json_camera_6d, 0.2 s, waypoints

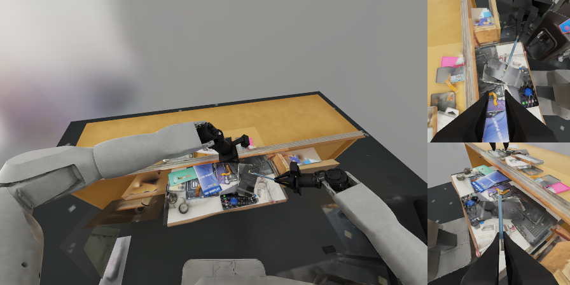R 287 170 674, -78 15 61, 33 -72 60, 7. L 101 72 660, 61 49 62, 1 78 -63, 29. Base. Camera 727, 0 -63 -77
{"right": {"position": [0.287, 0.170, 0.674], "rotation": [-0.531, -0.672, -0.516, 0.330, -0.725, 0.605], "gripper": 0.007}, "left": {"position": [0.101, 0.072, 0.660], "rotation": [0.789, -0.392, -0.473, 0.009, 0.777, -0.629], "gripper": 0.029}, "base": [0.000, 0.000, 0.000]}

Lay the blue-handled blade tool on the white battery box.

{"right": {"position": [0.272, 0.165, 0.676], "rotation": [-0.551, -0.650, -0.524, 0.268, -0.732, 0.626], "gripper": 0.000}, "left": {"position": [0.101, 0.072, 0.660], "rotation": [0.789, -0.392, -0.473, 0.010, 0.777, -0.629], "gripper": 0.030}, "base": [0.000, 0.000, 0.000]}
